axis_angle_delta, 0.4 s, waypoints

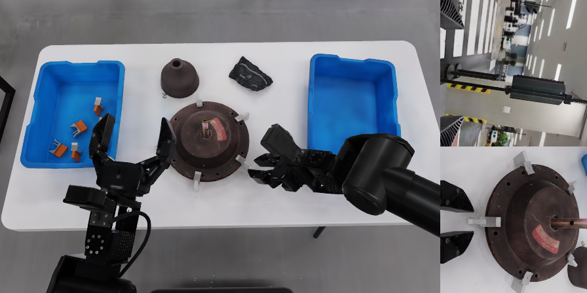R 415 -93 58, 32 48 -82, 83 -55 1, 26. L 448 152 315, 98 -15 13, -16 -97 15, 104. Camera 147 5 864, 38 -1 -93, -1 -100 0

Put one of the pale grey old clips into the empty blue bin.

right position: 0.7 1.0 -2.2; rotation: -0.05 0.00 -1.00 0.6; gripper: 2.2
